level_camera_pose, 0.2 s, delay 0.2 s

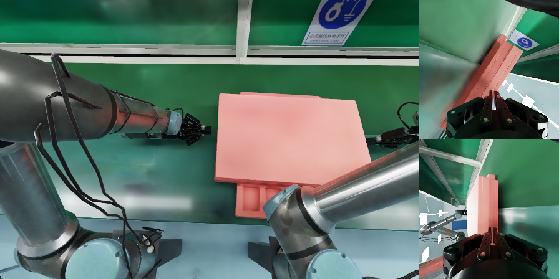R 563 676 306, -91 41 7, 41 91 -3, 7. L -23 660 350, 100 1 -4, 3 -86 51, 7. Camera 754, -2 90 43, 100 3 0
R641669326409541507541591497007 L494665337600501496503414551007

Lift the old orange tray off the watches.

R641667326415552507551586496000 L494665338592502461523417551000
